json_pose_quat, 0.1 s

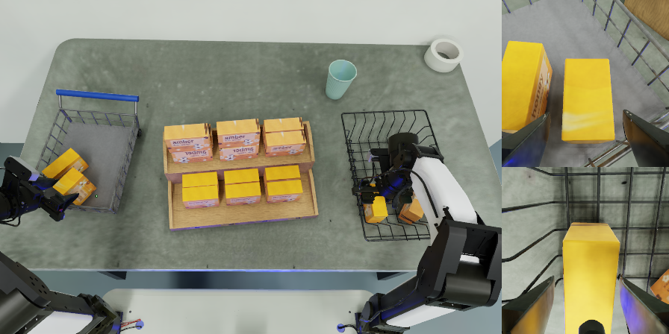R 292 -345 56, 1 0 -100, 3 -100 0, 51. L 289 421 116, 55 -38 -74, -55 -83 2, 61. Camera -10 1 883, 43 -2 -90, 0 -100 3
{"right": {"position": [0.292, -0.345, 0.056], "rotation": [0.001, -1.000, -0.015, -0.003], "gripper": 0.051}, "left": {"position": [0.289, 0.421, 0.116], "rotation": [0.114, 0.895, -0.265, 0.339], "gripper": 0.061}}

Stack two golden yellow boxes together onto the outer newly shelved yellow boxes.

{"right": {"position": [0.293, -0.345, 0.054], "rotation": [0.001, -1.000, -0.010, -0.003], "gripper": 0.019}, "left": {"position": [0.290, 0.421, 0.113], "rotation": [0.115, 0.895, -0.268, 0.338], "gripper": 0.021}}
